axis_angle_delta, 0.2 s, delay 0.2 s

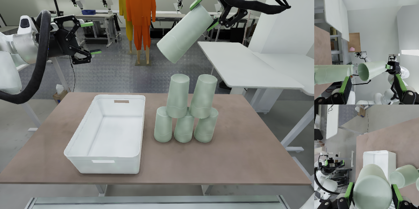R 413 -120 506, 35 63 -70, -1 -74 -67, 69. L 455 208 436, 34 -94 8, -1 8 100, 78. Camera -79 11 576, 78 -2 -63, -1 -100 2

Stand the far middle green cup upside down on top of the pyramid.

right position: -0.6 -0.6 0.5; rotation: -1.00 0.03 -0.01 15.0; gripper: 2.9
left position: -0.1 1.4 -0.3; rotation: 0.58 0.55 -0.60 0.9; gripper: 8.3
